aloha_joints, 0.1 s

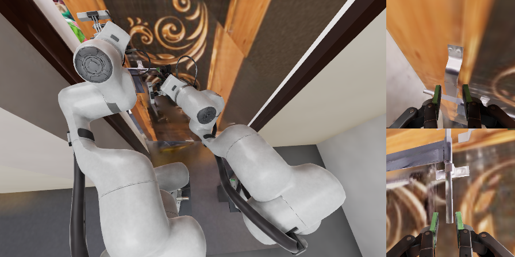R joints -21 -34 56 -144 -26 201 -27, 443 206 1058, 82 50 -29, 33 0 94, 30. L joints 12 -50 4 -143 3 150 2, 452 365 1168, 80 21 -56, 26 -97 0, 37. Camera -87 120 1610, 41 -7 -91, -7 -100 4
[0.216, -0.866, 0.062, -2.499, 0.049, 2.613, 0.033, 0.41, -0.366, -0.597, 0.972, -2.517, -0.454, 3.507, -0.477, 0.33]

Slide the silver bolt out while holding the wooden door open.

[0.212, -0.823, 0.070, -2.508, 0.047, 2.674, 0.038, 0.41, -0.457, -0.570, 1.053, -2.471, -0.433, 3.522, -0.473, 0.33]
